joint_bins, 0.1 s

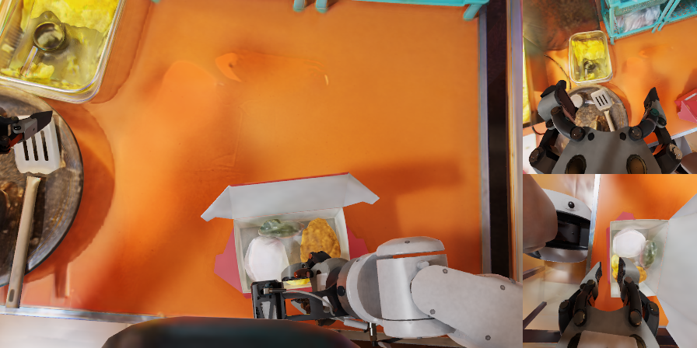R joints -22 -30 14 -136 -24 -25 64, 241 -66 142, 0 48 -88, 98 17 9, 28. L joints 80 -52 -111 -125 36 -6 -75, 457 337 279, 78 -23 -58, -29 -96 -1, 121. Camera 193 -18 1021, 24 2 -97, 7 -100 0

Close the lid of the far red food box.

142 121 134 138 156 126 141 126 128 128 128 128 128 128 128 255
